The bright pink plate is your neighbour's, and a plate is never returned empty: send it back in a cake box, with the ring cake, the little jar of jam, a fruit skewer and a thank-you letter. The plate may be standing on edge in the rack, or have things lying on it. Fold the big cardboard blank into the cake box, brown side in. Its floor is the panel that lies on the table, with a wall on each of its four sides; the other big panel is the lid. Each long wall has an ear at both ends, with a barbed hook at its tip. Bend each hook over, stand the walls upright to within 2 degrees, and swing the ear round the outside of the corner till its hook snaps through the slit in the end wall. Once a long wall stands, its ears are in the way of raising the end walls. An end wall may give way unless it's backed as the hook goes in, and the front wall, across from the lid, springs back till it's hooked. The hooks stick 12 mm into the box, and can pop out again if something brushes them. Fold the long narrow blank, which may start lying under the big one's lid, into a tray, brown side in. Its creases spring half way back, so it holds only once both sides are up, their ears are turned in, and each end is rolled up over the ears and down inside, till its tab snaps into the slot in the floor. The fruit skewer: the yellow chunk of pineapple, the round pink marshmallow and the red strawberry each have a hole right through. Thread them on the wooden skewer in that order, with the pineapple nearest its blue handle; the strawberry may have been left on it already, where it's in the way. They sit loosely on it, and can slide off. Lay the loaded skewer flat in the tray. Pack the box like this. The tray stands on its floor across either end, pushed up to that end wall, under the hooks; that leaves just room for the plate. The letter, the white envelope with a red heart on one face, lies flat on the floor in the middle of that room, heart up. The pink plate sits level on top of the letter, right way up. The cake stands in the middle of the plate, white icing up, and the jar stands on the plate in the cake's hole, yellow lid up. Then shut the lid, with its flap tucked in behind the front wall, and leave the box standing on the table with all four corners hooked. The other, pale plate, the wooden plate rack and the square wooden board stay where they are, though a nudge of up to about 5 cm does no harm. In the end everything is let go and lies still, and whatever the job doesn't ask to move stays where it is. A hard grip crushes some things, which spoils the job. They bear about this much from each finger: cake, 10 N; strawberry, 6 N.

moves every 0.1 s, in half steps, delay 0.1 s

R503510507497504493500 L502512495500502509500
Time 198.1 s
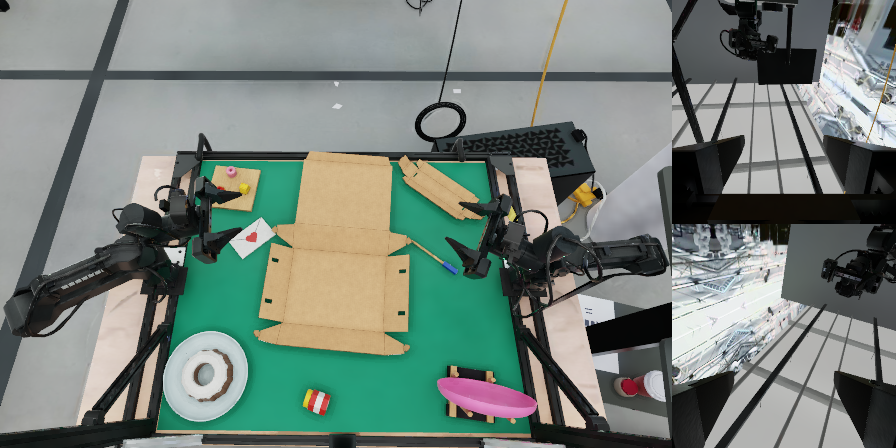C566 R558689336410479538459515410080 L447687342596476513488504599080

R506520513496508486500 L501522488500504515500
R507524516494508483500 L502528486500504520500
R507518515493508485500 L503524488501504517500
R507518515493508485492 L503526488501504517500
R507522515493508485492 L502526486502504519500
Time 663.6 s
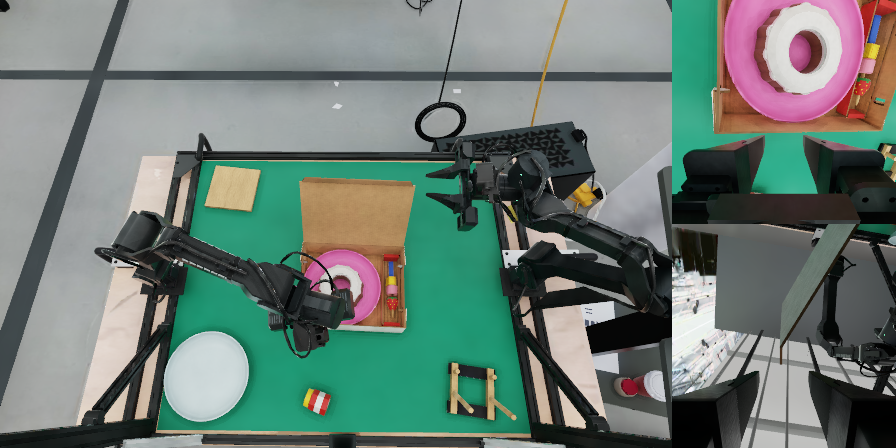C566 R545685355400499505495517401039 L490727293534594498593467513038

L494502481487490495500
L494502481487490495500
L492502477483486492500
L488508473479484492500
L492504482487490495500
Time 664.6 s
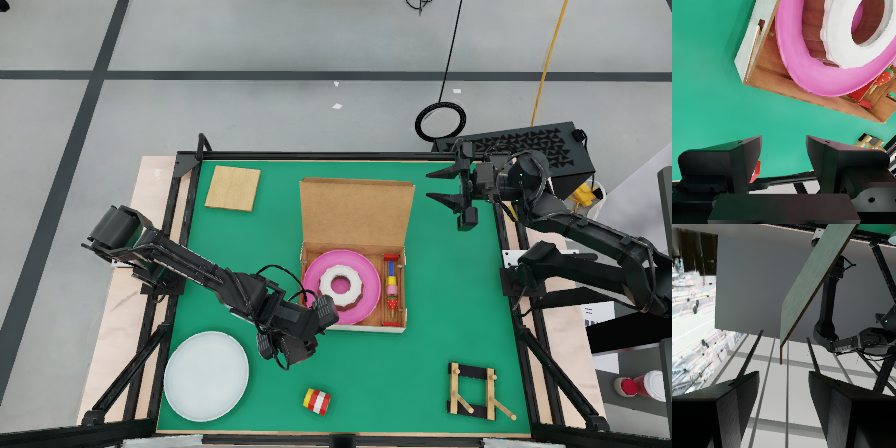C566 R545685355400499505495517401039 L485730282545587483584465542044

L493504479483488492500
L488506473481484491500
L492504482487490495500
L493502484487490495500
L493502479484488494500
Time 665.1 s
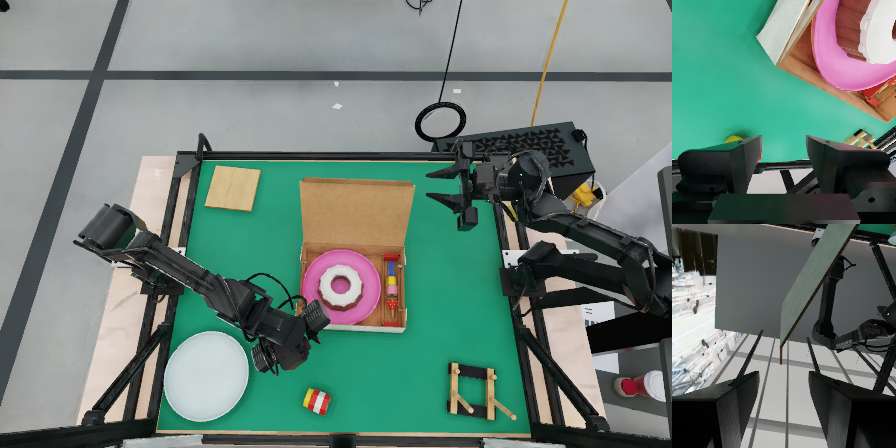C566 R545685355400499505495517401039 L483731277552582477578466553044

L488506473482484493500
L493502484487490495500
L493502484487490495506
L493502479483488492506
L489506470481484491500
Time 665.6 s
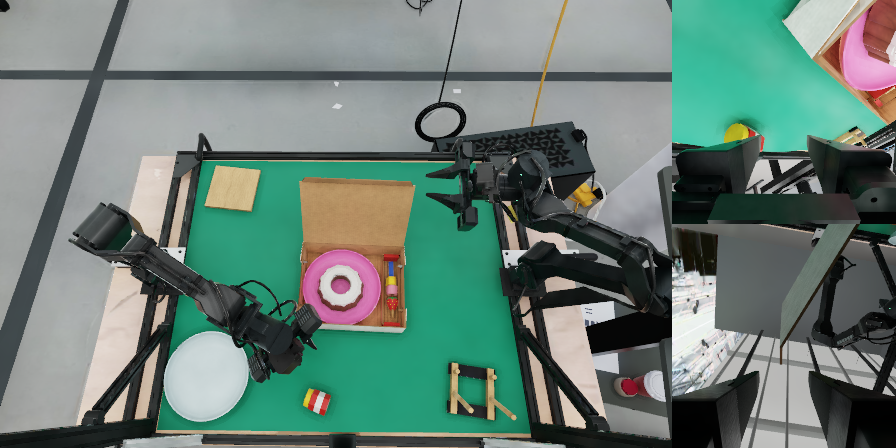C566 R545685355400499505495517401039 L480732272559576472569471566049

L494502483487488495500
L493504484487490495500
L491504480484488494500
L488504473481484491500
L493502484487490495500
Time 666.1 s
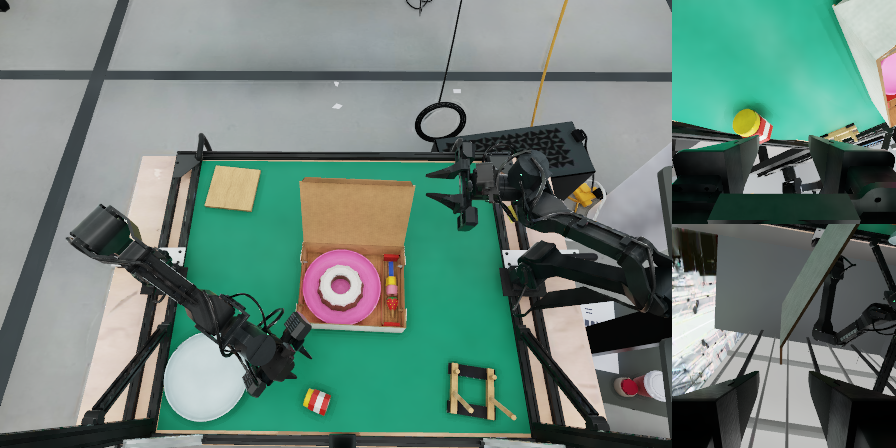C566 R545685355400499505495517401039 L478734266567568470559476577050

L493504484487490495505
L491504480484488494505
L488508473482484493500
L493504484487490495500
L493506484487490495500
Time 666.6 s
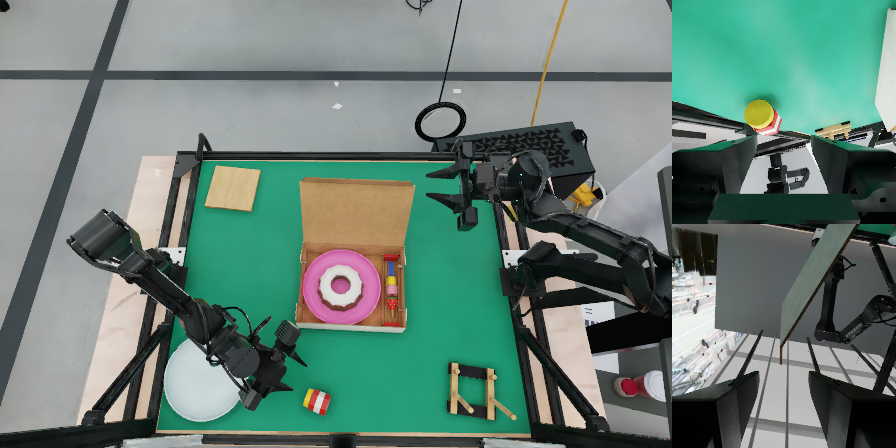C566 R545685355400499505495517401039 L476735261573561469550484585054

L491508480484486494500
L489510474481484491500
L493506485487490495500
L494508487487490495500
L494514483484486494500
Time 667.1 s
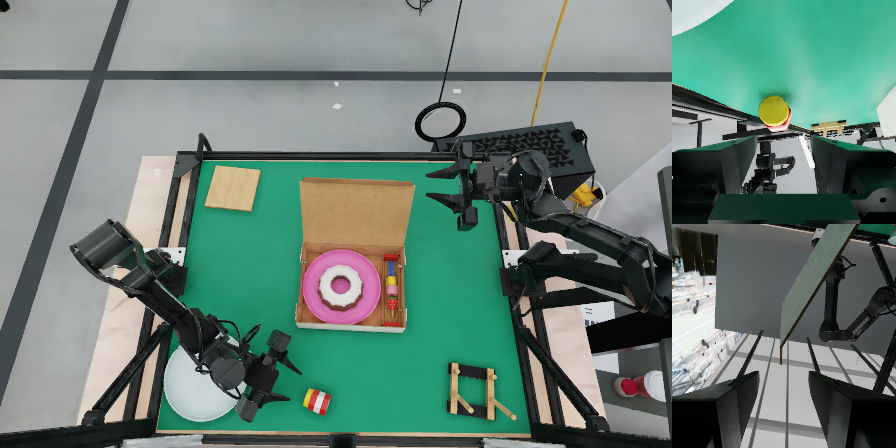C566 R545685355400499505495517401039 L474737257579553470541491591054

L492516477480484494500
L496510486487490495500
L499514494495496498500
L501520497497498499500
L503522497
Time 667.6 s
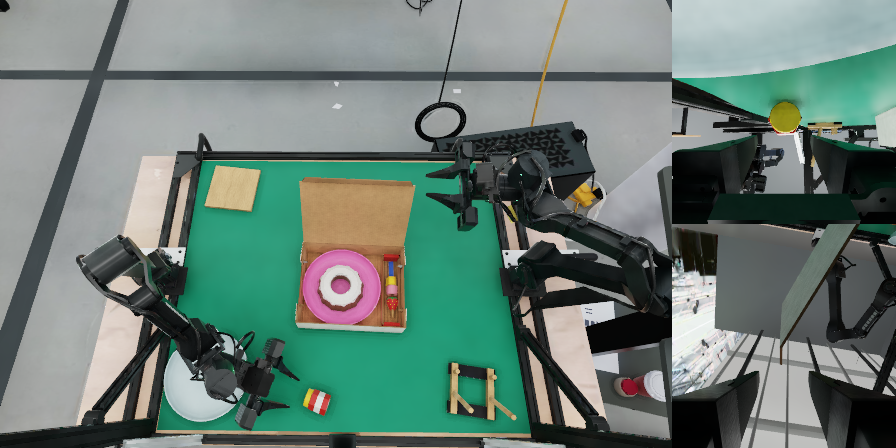C566 R545685355400499505495517401039 L473741254583548471533499594054

L503520497
L503518497497498499500
L502512499
L505508498
L509506496
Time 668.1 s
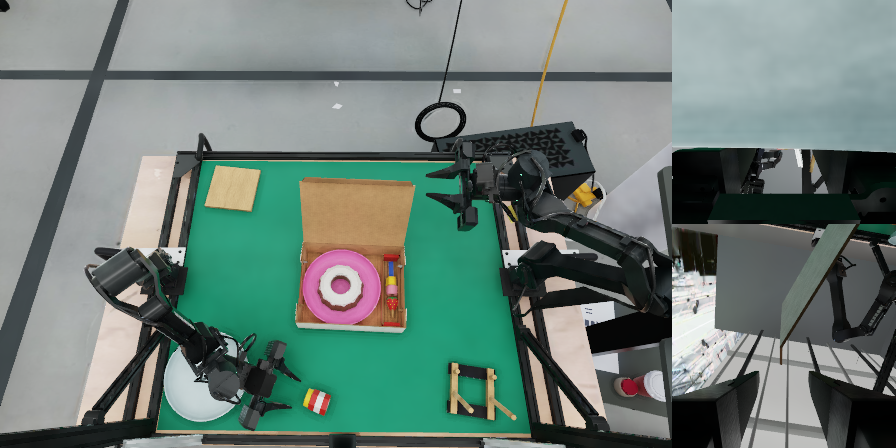C566 R545685355400499505495517401039 L474745253584547472532500595054

L511504495
L511504495
L507504497
L507502497
L507502497
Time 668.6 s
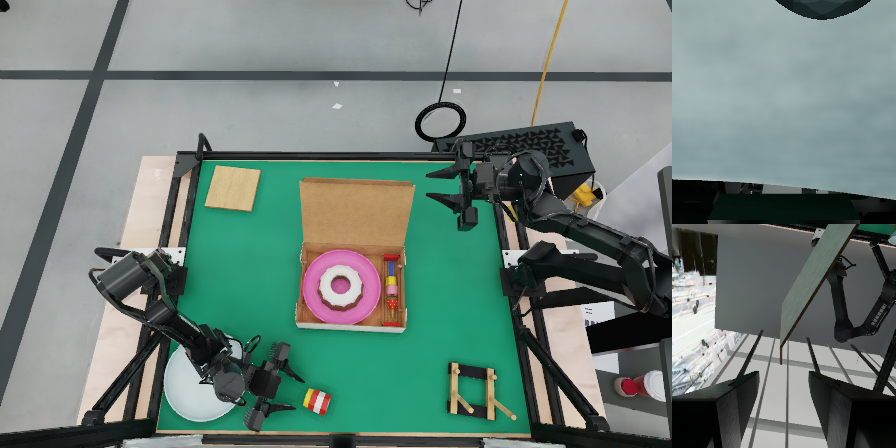C566 R545685355400499505495517401039 L476747253584547472532500595054

L509502496
L509502496
L507504497
L507502497
L505500498
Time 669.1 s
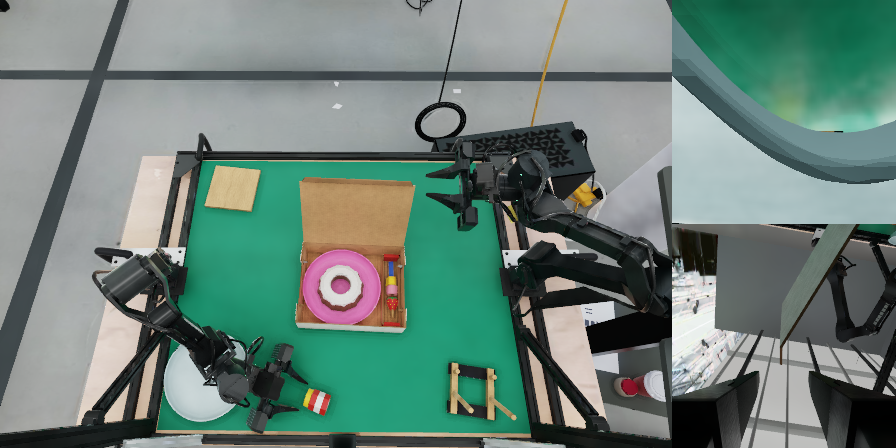C566 R545685355400499505495517401039 L478747252584547472532500595054

L505502498
L507502497
L509502496
L509502496
L505502498
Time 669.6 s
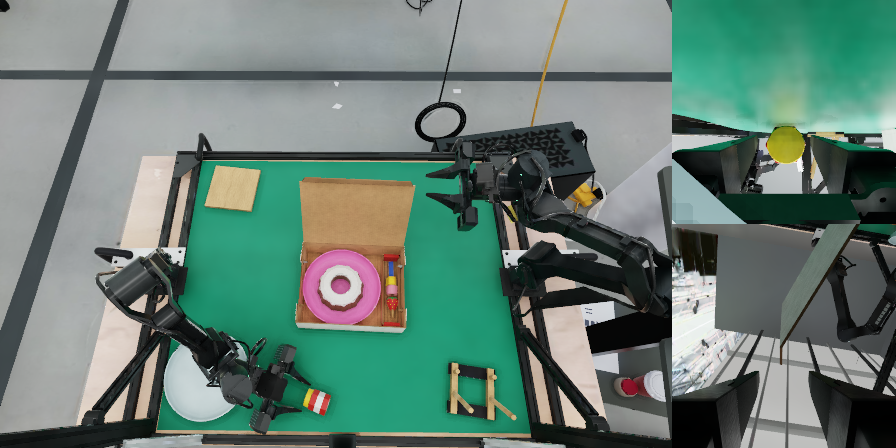C566 R545685355400499505495517401039 L480748251584547472532500595054

L504500498
hold
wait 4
L499500498499500498491
L500500500499500498491
L501500502500500500494
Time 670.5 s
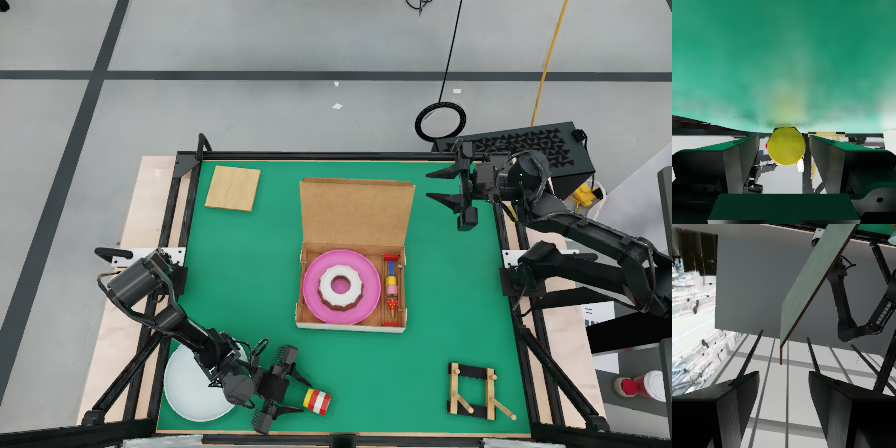C566 R545685355400499505495517401039 L480748251584546471532501595046

hold
hold
hold
L499500498500500500483
L499500498500500500483
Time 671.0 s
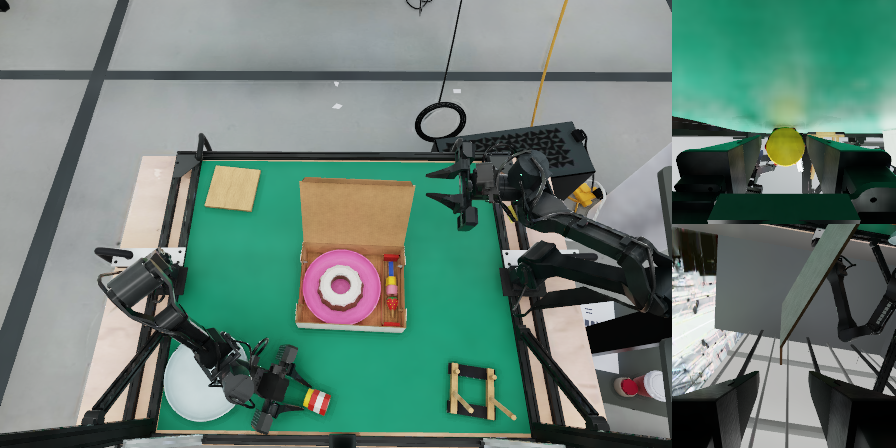C566 R545685355400499505495517401039 L480748251584546471532500595039

L500500500500500500490
L501500502500500500491
L500500500500500500491
L500500500500500500491
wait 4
L500492500
L500484500
L501458502505506502490
L502436504513510505490
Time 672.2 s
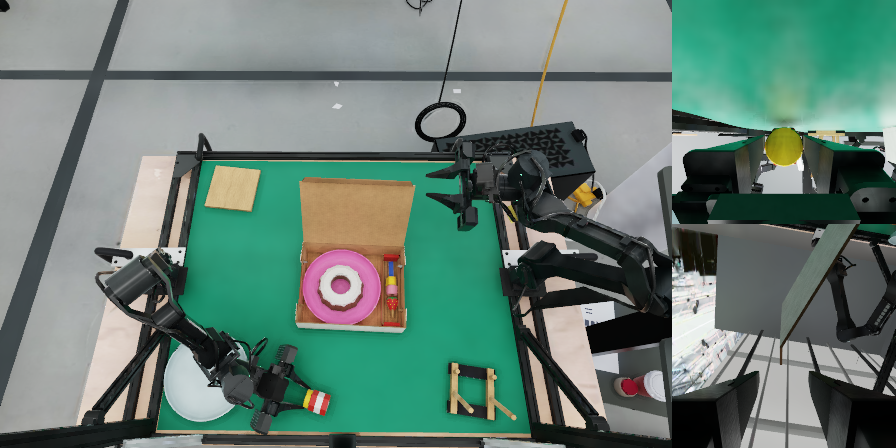C566 R545685355400499505495517401039 L480745252583547471533499594039

L504436509523516507490
L503446512529522511490
L504450514530524513490
L505448515530524513490
L506450519529524511490
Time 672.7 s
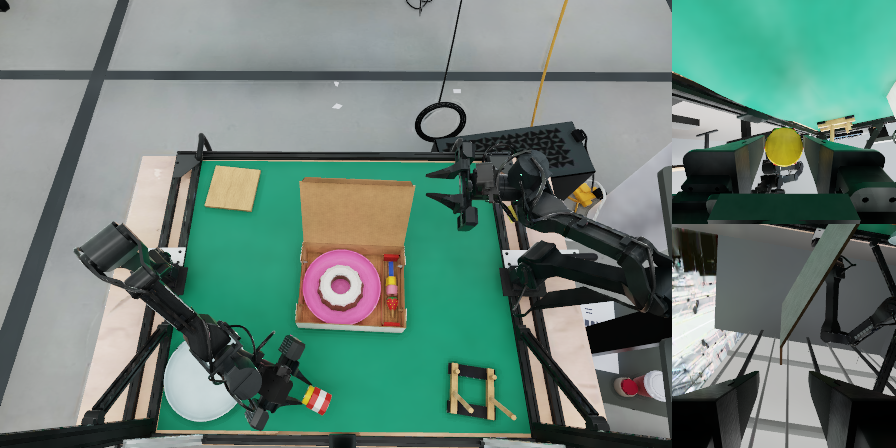C566 R545685355400499505495517401039 L481730254572562470550483585038

L505452522529526511490
L509456529529526511490
L511460535529524511490
L510476533525520511490
L509484529518516507490
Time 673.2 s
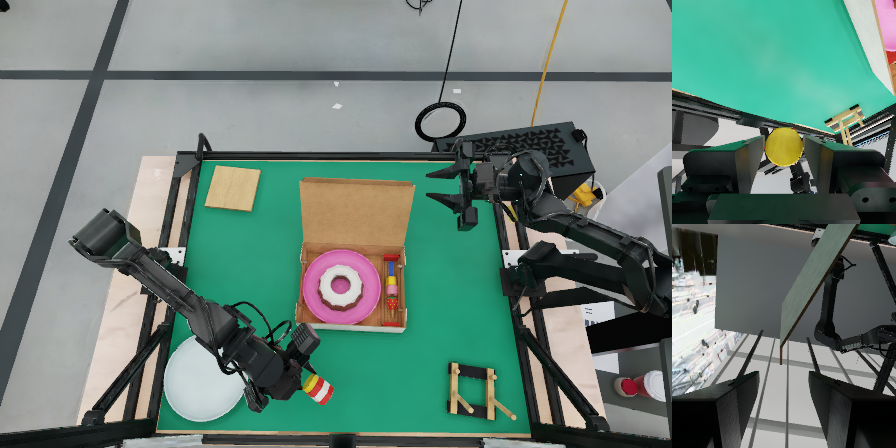C566 R545685355400499505495517401039 L483720262559576473568470566038

L507490525518514505490
L506492519516512506490
L508494523514512507490
L508496527516512506490
L508498527516514506490
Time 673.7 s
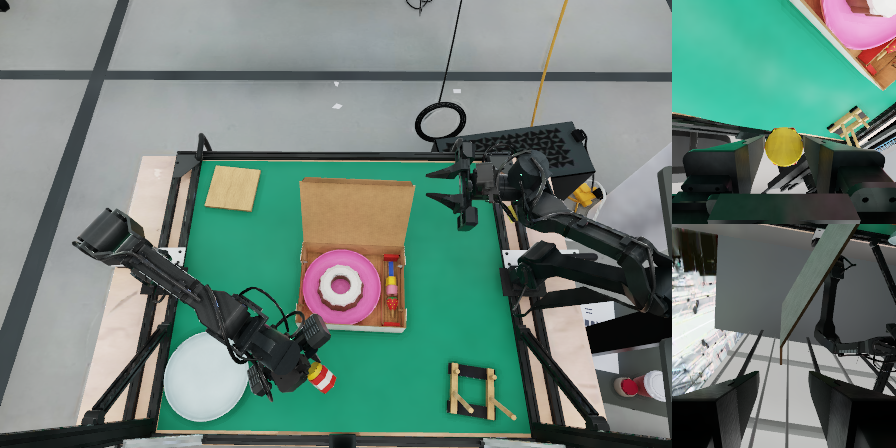C566 R545685355400499505495517401039 L485719268552582477577466554038

L507498521513512505490
L508500523513512505490
L510500526516512506490
L508500527518514507490
L509498525513510505490
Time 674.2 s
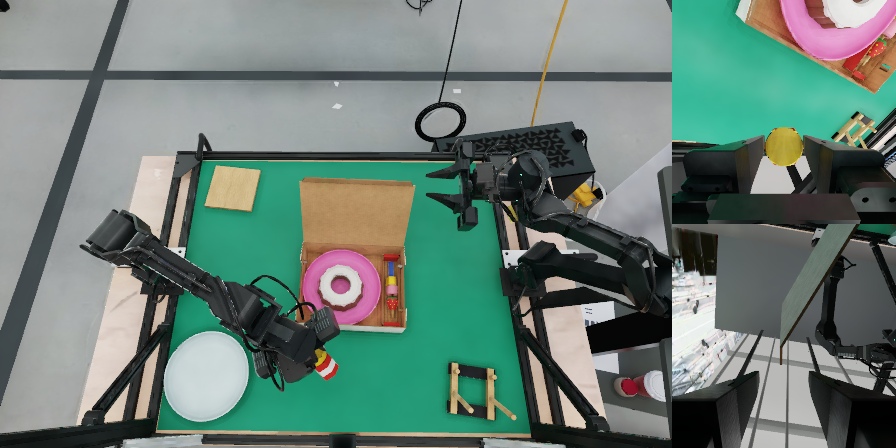C566 R545685355400499505495517401039 L487718275545588483584464540038

L509500525513512505490
L510502526516512506490
L509500529518514507490
L507502525515512504490
L509502525513512505490
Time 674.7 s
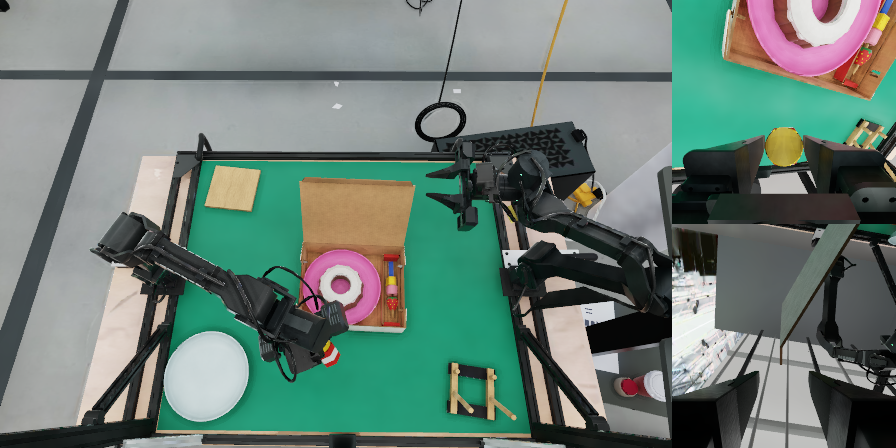C566 R545685355400499505495517401039 L489718281539592490590465527038

L510502526516512506490
L509500529518514507490
L507500525516512506490
L507500525514510507490
L510500526514512507490
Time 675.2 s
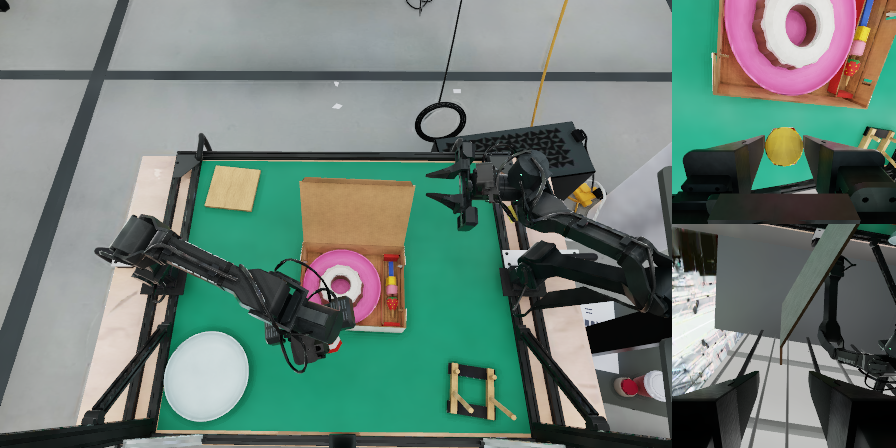C566 R545685355400499505495517401039 L491718287533594498594467513038

L510500528516514506490
L509502525515512504490
L507502525515512504490
L508500527516512506490
L509500529517512508490
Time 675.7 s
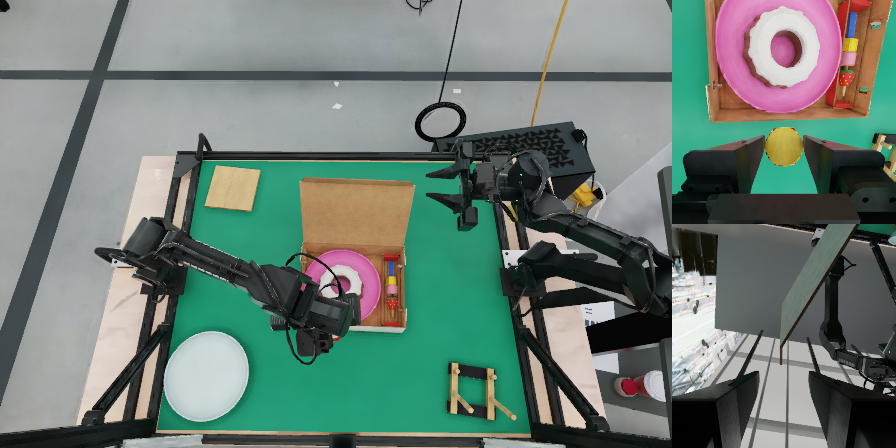C566 R545685355400499505495517401039 L493719294529595507596471498038

L509500525516510506490
L509500525515512504490
L509500529516512506490
L509498531516514506490
L509500525514512507490
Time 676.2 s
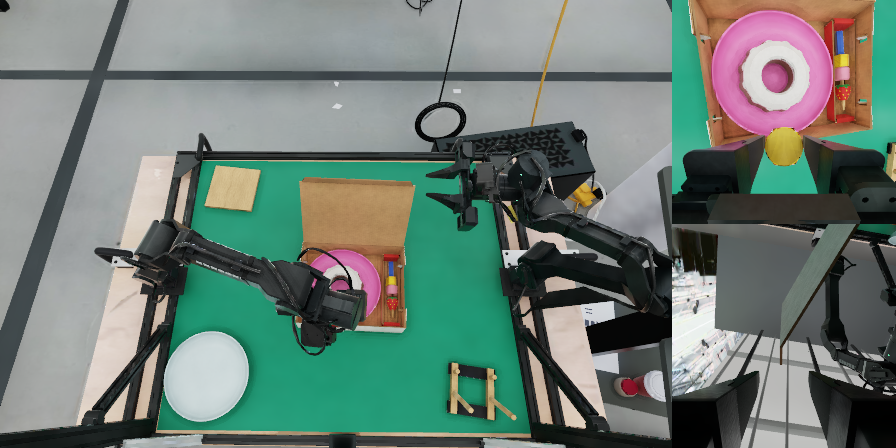C566 R545685355400499505495517401039 L495718301525595517596478485038

L508500523514512507490
L508500527516512506490
L509500529518512505490
L510500526515512504490
L508500523513510505490
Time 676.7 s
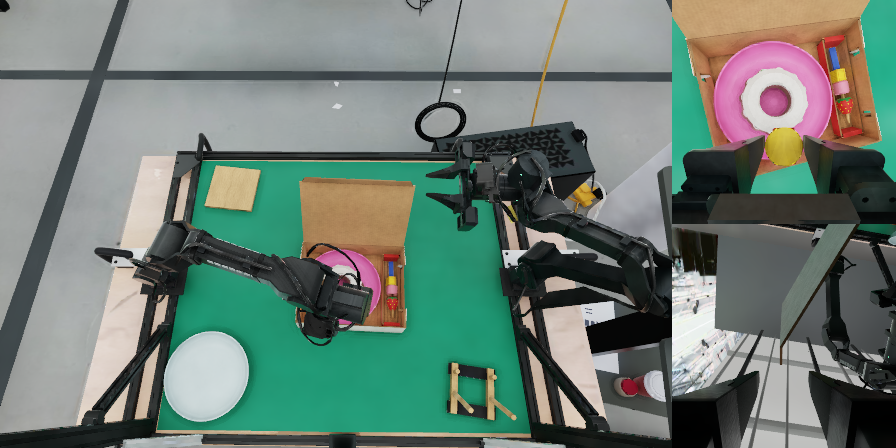C566 R545685355400499505495517401039 L497718307522594527595485473038

L507500521511510506490
L506500519511508506490
L506500517511508504490
L507500515510508502490
L505498515508506503490
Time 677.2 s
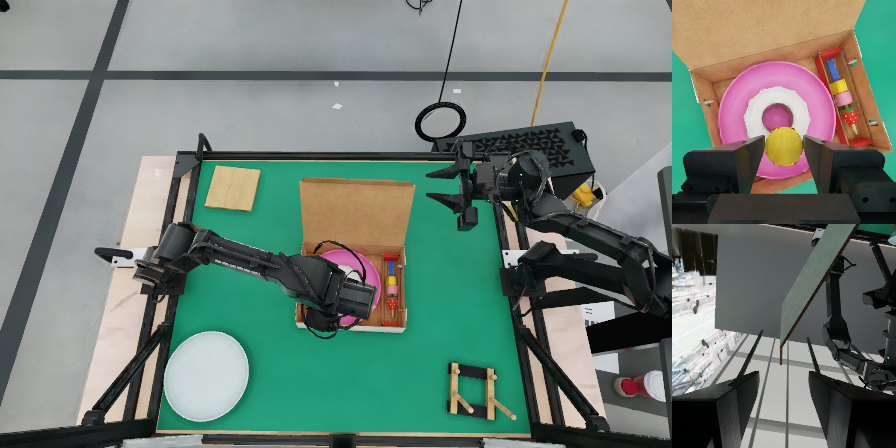C566 R545685355400499505495517401039 L499718312521592533593492465038

L502500510505504502490
L503502507505504502490
L504504509505504502490
L504502509505506502490
L502502510506506504490
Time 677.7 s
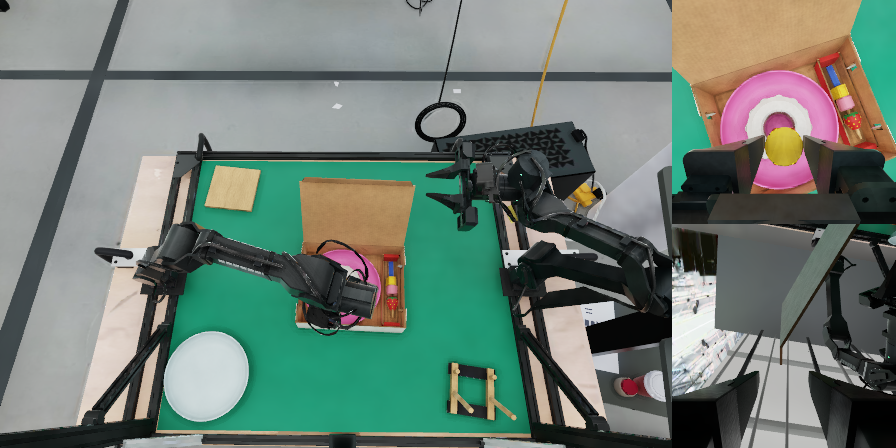C566 R545685355400499505495517401039 L500719314520591537592495461038

L503504507505504502490
L504502509505504502490
L501504508505504502490
L503502507507504501490
L502506505
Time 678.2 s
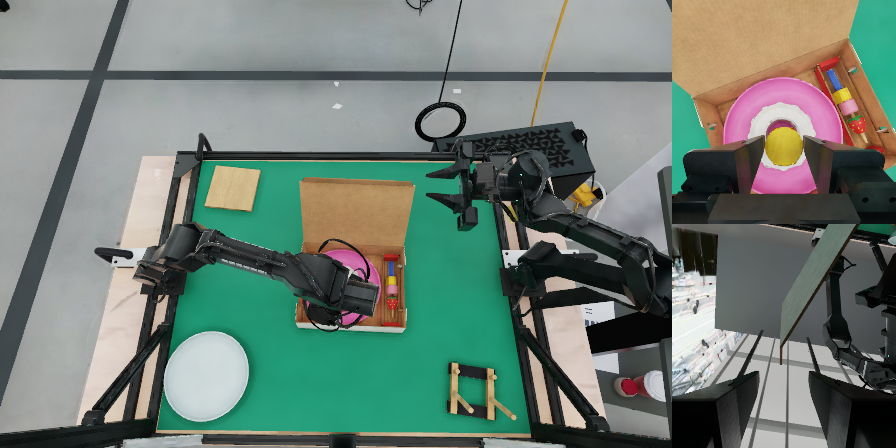C566 R545685355400499505495517401039 L500719316520589540590499457038

L502508504
L500512500
L500508500
L500506500
L499504503
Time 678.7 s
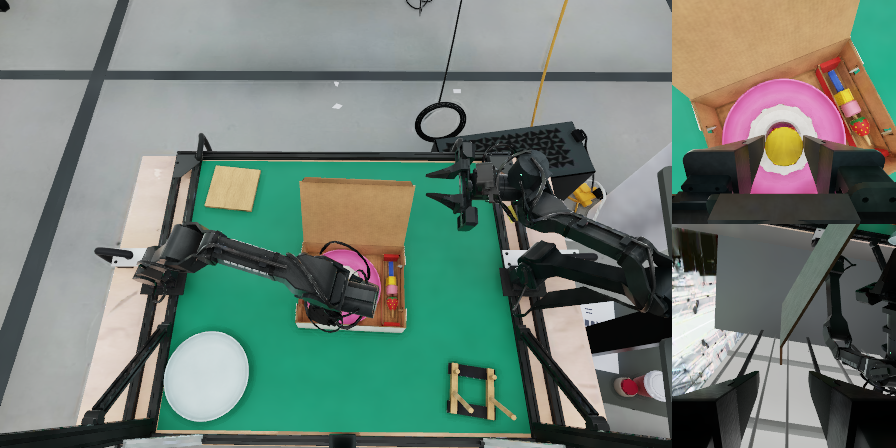C566 R545685355400499505495517401039 L500721316520589541590500457038

hold
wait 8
L503502501
L502506505
L502506505
L501508506
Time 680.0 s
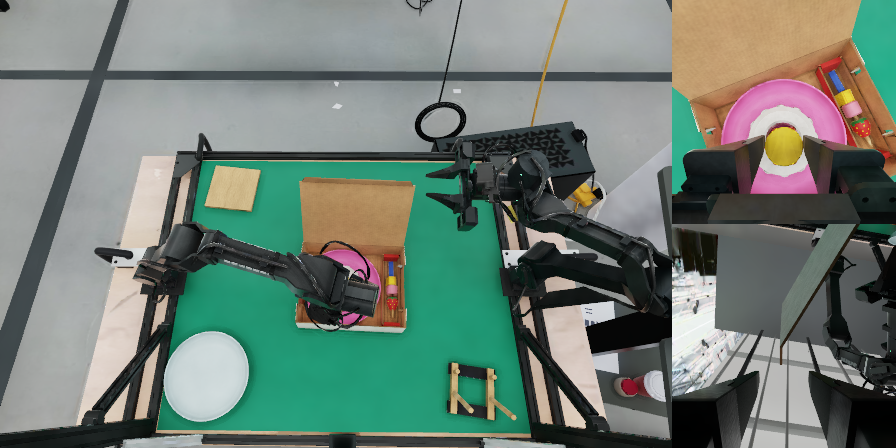C566 R545685355400499505495517401039 L501722317520589541590499457038

L501508506
L502508505
L502506504
hold
hold
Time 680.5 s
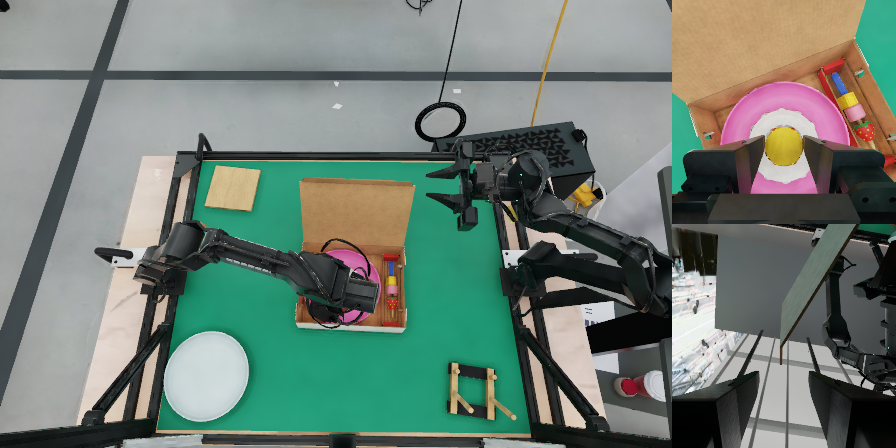C566 R545685355400499505495517401039 L501723319520589541590500457038

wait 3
L500504500
L500506500
L500508500
L500510500
L500508500
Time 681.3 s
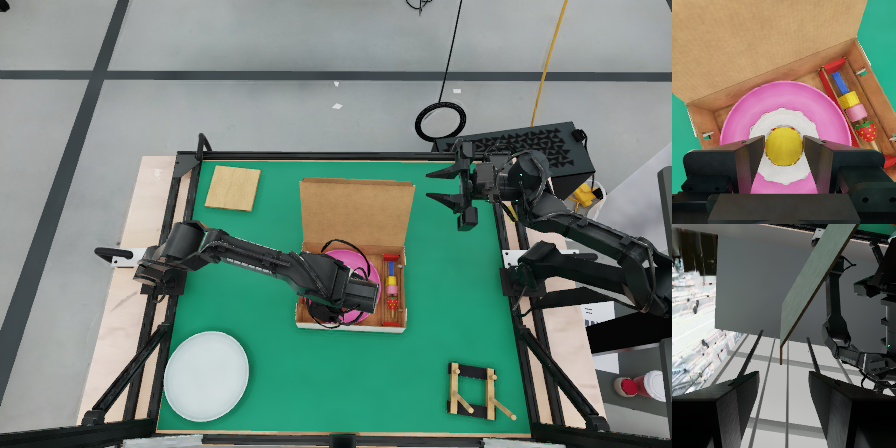C566 R545685355400499505495517401039 L501725318520589541590500457038

L502506499
L502506499
L500510500
L500512500
L500508500
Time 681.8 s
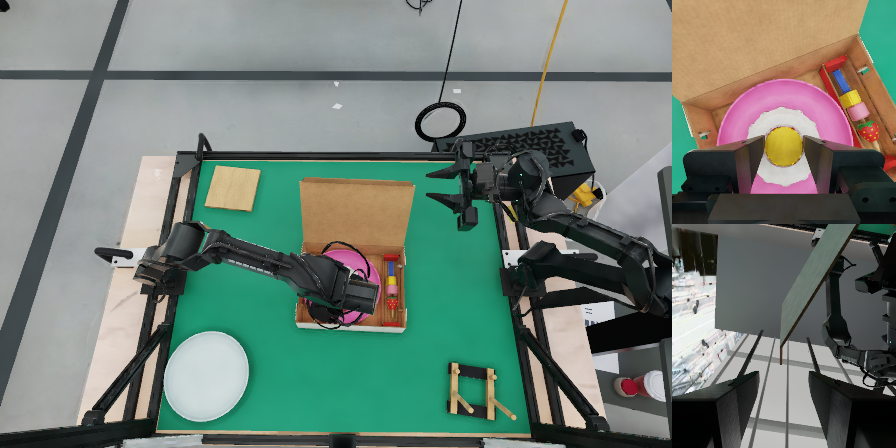C566 R545685355400499505495517401039 L501727318520589541590500457038

L500506500
L500508500
L500510500
L500510500
L498508501
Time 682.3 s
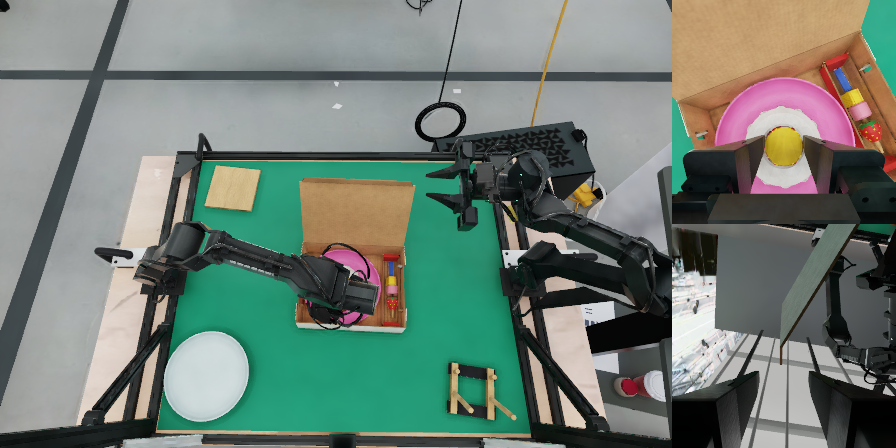C566 R545685355400499505495517401039 L501728318520589541590499457038

L498508501
L500508500
L500510500
L500510500
L500508500
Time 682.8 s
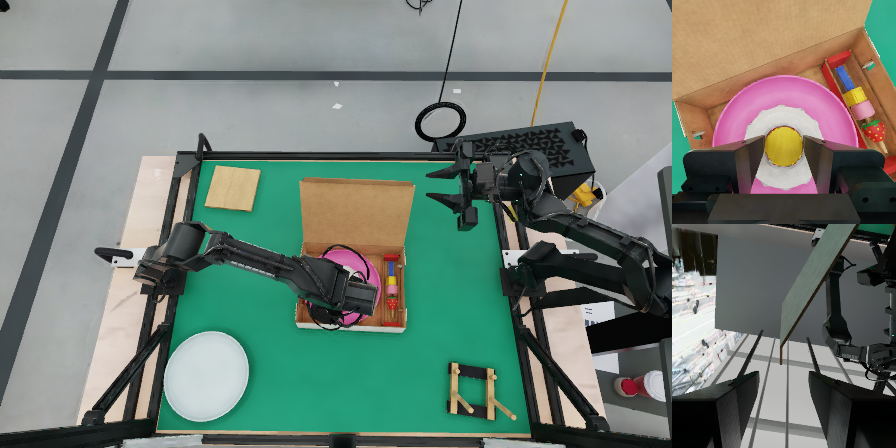C566 R545685355400499505495517401039 L501730318520589541590499457038

L500508500
L500510500
L500510500
L500510500
L500508500
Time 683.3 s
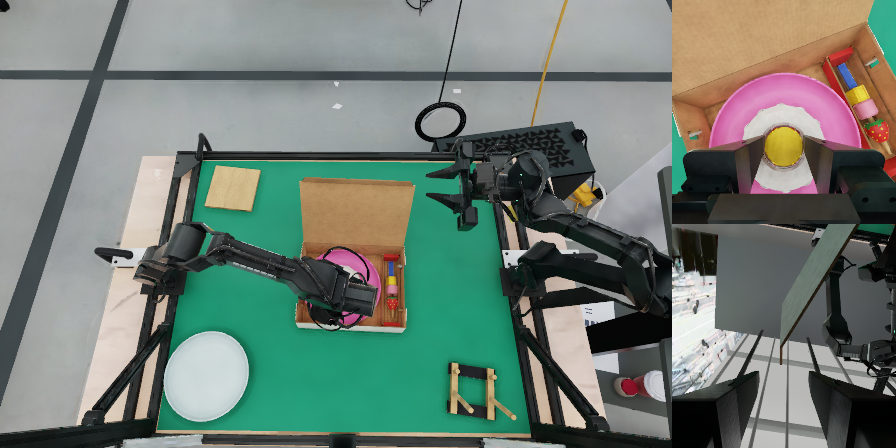C566 R545685355400499505495517401039 L501732318520589541590499457038

L500508500
L500508500
L500510500
L500512500
L500508500
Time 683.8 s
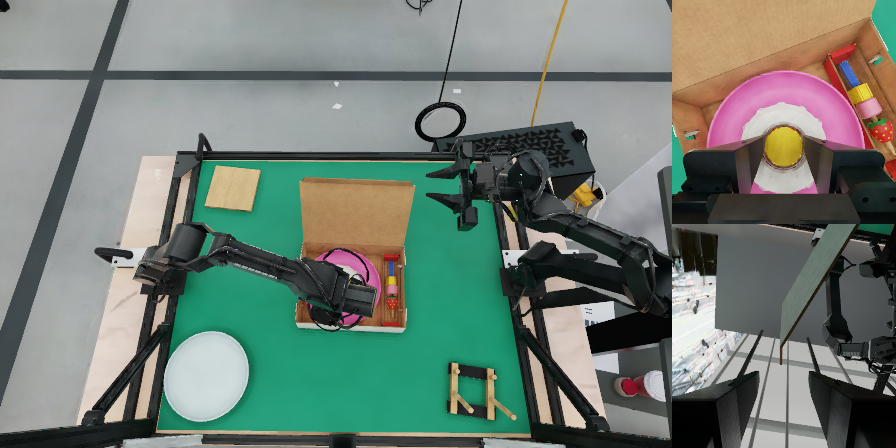C566 R545685355400499505495517401039 L501734318520589541590499457038

L500508500
L500510500
L500510500
L500510500
L500508500
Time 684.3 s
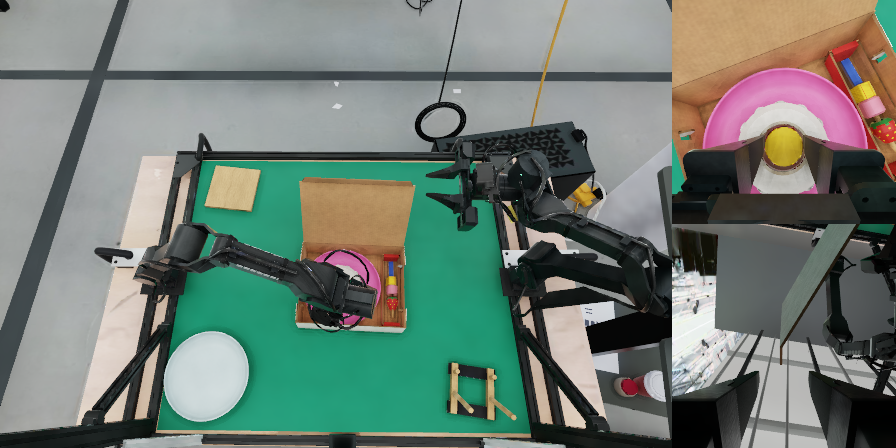C566 R545685355400499505495517401039 L501736318520589541590499457038

L500508500
L500500500
L500500500
hold
hold
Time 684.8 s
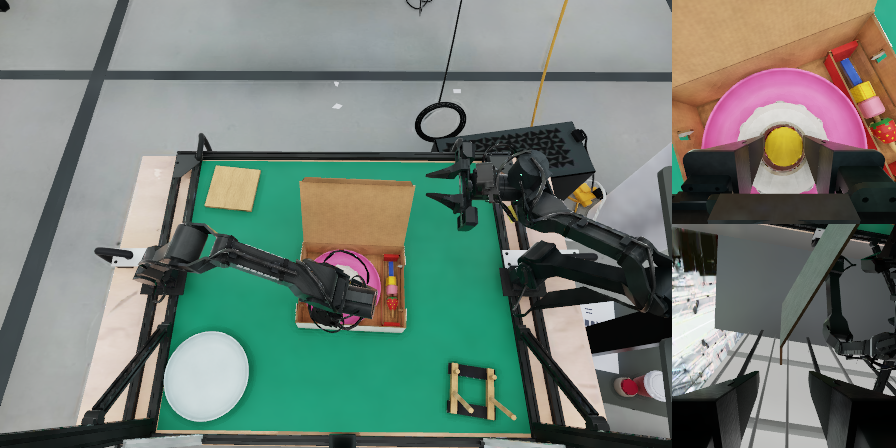C566 R545685355400499505495517401039 L501736318520589541590499457038

hold
L500502500500500500514
L500502500500500500506
hold
hold
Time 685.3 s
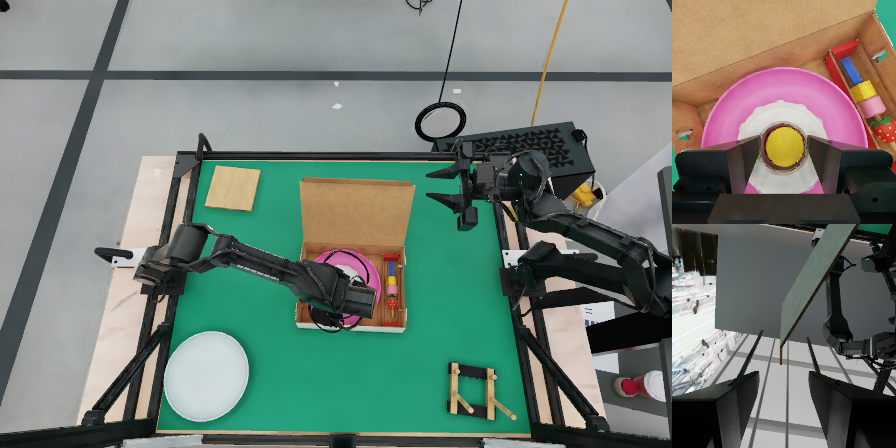C566 R545685355400499505495517401039 L501736318520589541590499457045

hold
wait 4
L500482500
L500464500
L498456501
L498456501
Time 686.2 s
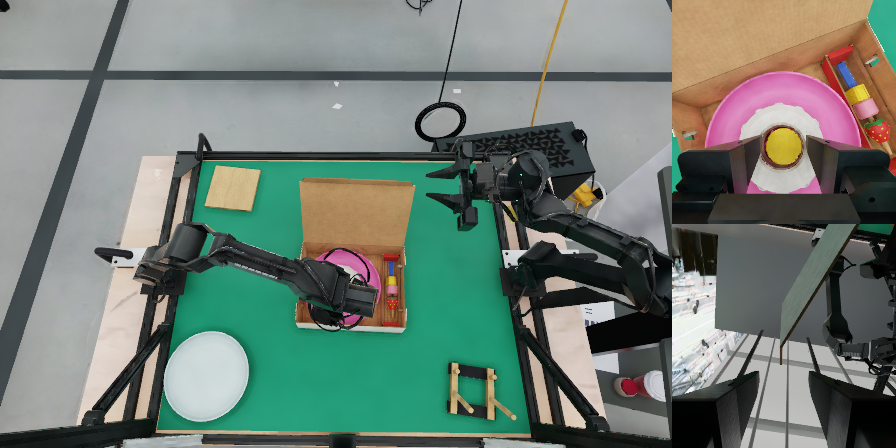C566 R545685355400499505495517401039 L501731318520589541590500457044

L489468496491490500500
L479480492482480499500
L479492492484480498500
L479492492484480498500
L474490492482478499500
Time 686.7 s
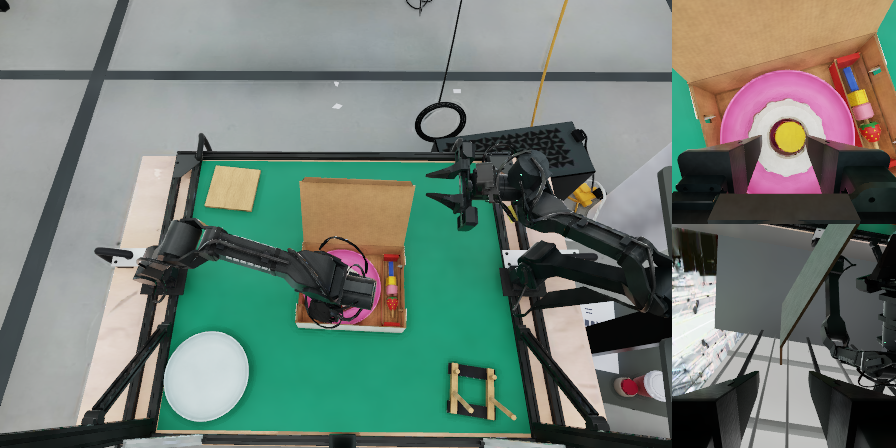C566 R545685355400499505495517401039 L498726317517592535595495468044

L479490492485482500500
L482490493484480498500
L477490493482478499500
L479492492484482498500
L480492494485482500500
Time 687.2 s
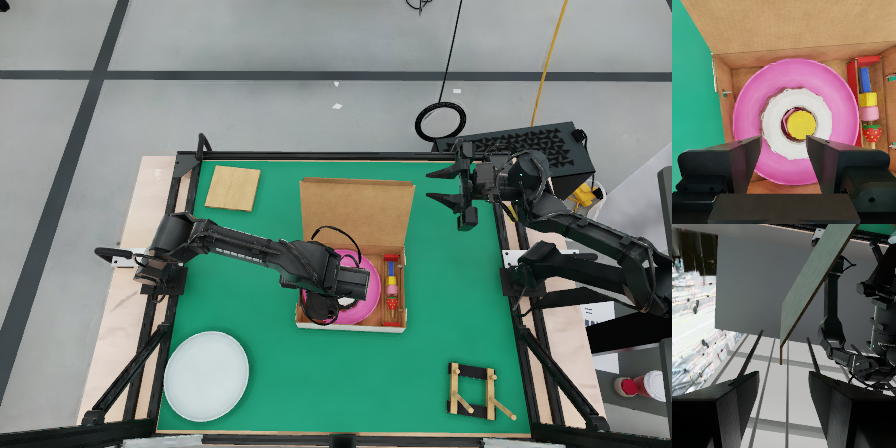C566 R545685355400499505495517401039 L492724316512597523599491488044

L476490491480478500500
L479490492482480499500
L479492492484480498500
L477490493482478499500
L482490493485482500500
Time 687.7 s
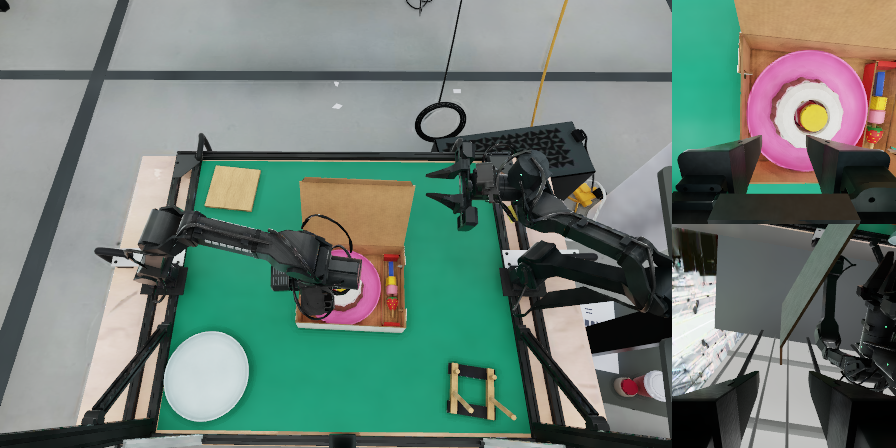C566 R545685355400499505495517401039 L487721314510599511599490507044

L482490493484480498505
L476488491480478500505
L480490494485482500500
L481488496482480499500
L473486494478474499500
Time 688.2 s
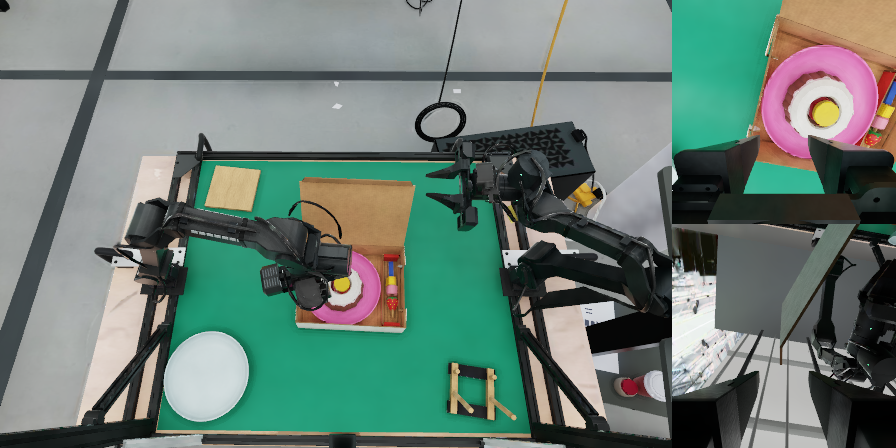C566 R545685355400499505495517401039 L482719313509600499597491524049

L470482496475468498500
L471480500476470500500
L474478501476472500500
L476476504475470498500
L477476508475470498500
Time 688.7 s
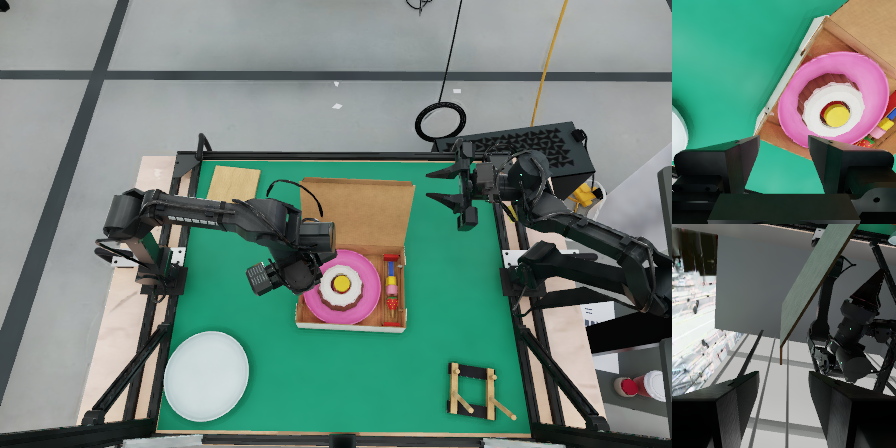C566 R545685355400499505495517401039 L475713313514597481586498551049

L481476511475470498500
L484476514476470500505
L485476515474470501505
L487474519473470499500
L488474518475470498500
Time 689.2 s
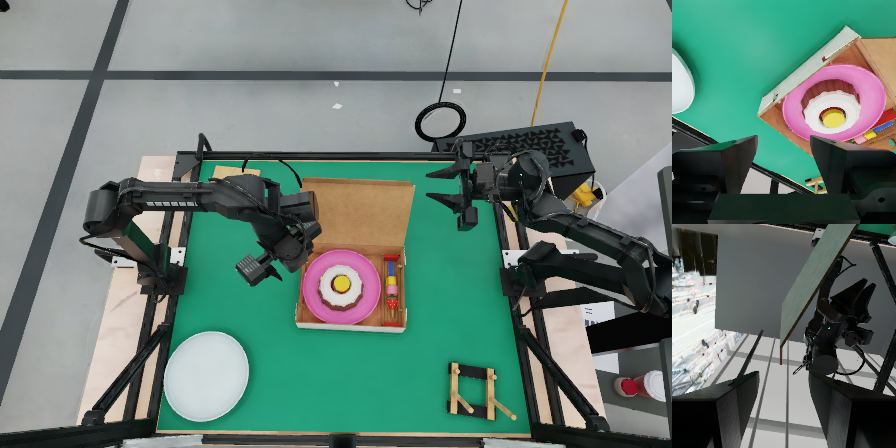C566 R545685355400499505495517401039 L471707316522591465570511571053

L490474517476470500500
L489474520476470500500
L490474522475470498500
L492474521475470498500
L492474521475470498500
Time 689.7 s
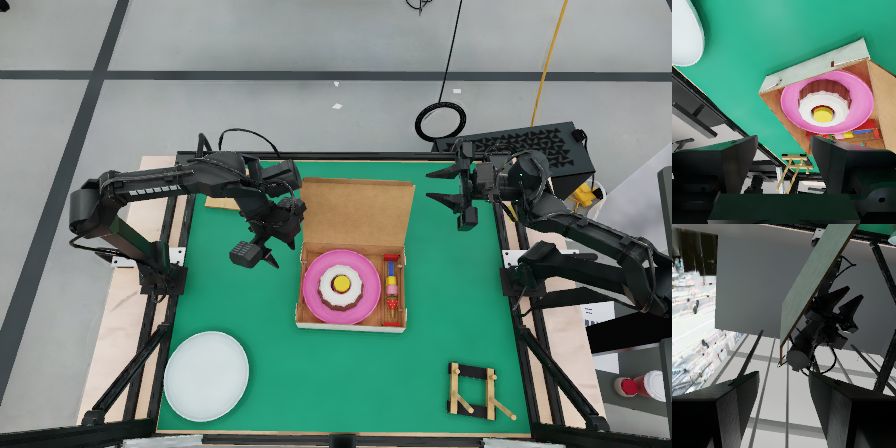C566 R545685355400499505495517401039 L469701322534582454549526583053

L490474522475470498500
L490476522475470498505
L492474521475470498505
L491474519476472500500
L492474521476472500500
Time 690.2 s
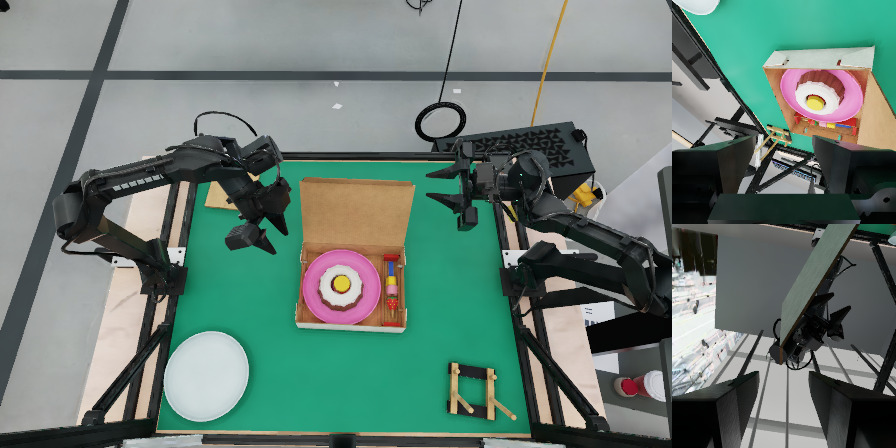C566 R545685355400499505495517401039 L467694327549571449527544586058

L492474521473470499500
L490474522473470499500
L490474522476470500500
L491474524476470500500
L495486513486482498500
